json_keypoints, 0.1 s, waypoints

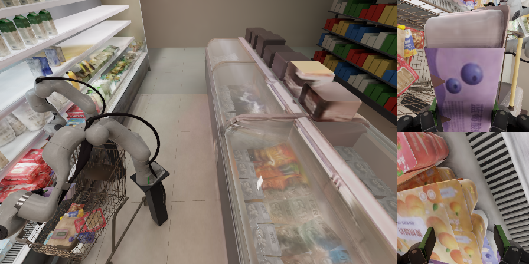R 317 -537 113, 12 -38 -92, -29 87 -40, 87. L 544 325 486, -41 -73 -55, -35 -44 83, 66. Camera 408 1348 1426, -57 -54 -62, -69 72 0
{"right": {"points": [302.4, -492.3, 223.5, 332.9, -584.0, 134.6, 301.5, -490.8, 92.1]}, "left": {"points": [592.5, 412.5, 552.5, 528.4, 306.6, 521.8, 558.7, 344.2, 450.3]}}

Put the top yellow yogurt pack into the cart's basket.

{"right": {"points": [304.1, -498.8, 226.9, 338.0, -591.4, 139.9, 304.1, -499.8, 95.4]}, "left": {"points": [592.0, 412.0, 552.9, 530.0, 308.5, 517.2, 557.0, 341.9, 454.4]}}
